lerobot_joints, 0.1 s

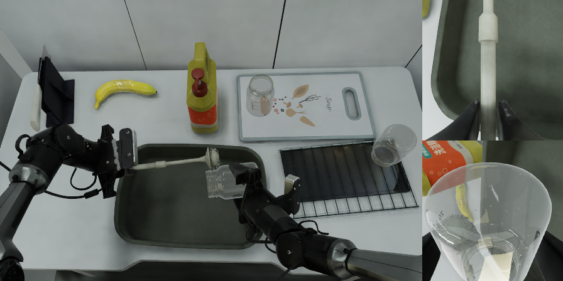R joints 61 93 -35 51 -29 70, 266 -11 136, 71 48 -52, -55 -8 -83, 76. L joints 0 86 -55 -25 54 97, 297 229 144, 19 -33 -92, -98 -15 -15, 15. Camera -5 0 869, 46 6 -89, 3 -100 -5
{"right_j1.pos": 61.1, "right_j2.pos": 92.6, "right_j3.pos": -34.6, "right_j4.pos": 51.4, "right_j5.pos": -28.7, "right_j6.pos": 69.9, "right_grip.pos": 76, "left_j1.pos": 0.3, "left_j2.pos": 85.7, "left_j3.pos": -54.7, "left_j4.pos": -25.2, "left_j5.pos": 54.1, "left_j6.pos": 96.7, "left_grip.pos": 15}

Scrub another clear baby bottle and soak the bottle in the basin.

{"right_j1.pos": 61.1, "right_j2.pos": 92.5, "right_j3.pos": -34.6, "right_j4.pos": 51.1, "right_j5.pos": -28.9, "right_j6.pos": 70.0, "right_grip.pos": 55, "left_j1.pos": -5.2, "left_j2.pos": 85.1, "left_j3.pos": -53.7, "left_j4.pos": -23.1, "left_j5.pos": 50.9, "left_j6.pos": 91.0, "left_grip.pos": 0}
